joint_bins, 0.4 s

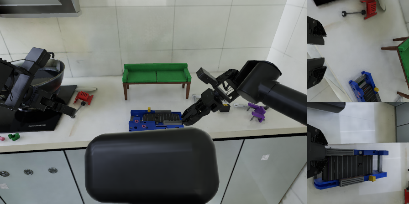R joints -96 -56 87 -88 -49 29 65, 535 -160 63, 6 68 -73, 100 -8 1, 0. L joints -130 73 -95 -105 123 73 18, 483 272 174, 55 -32 -77, -50 -86 0, 25. Camera -67 20 562, 83 -7 -55, -8 -100 0

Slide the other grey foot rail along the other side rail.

128 131 128 127 127 131 125 0 128 128 128 128 128 128 128 81
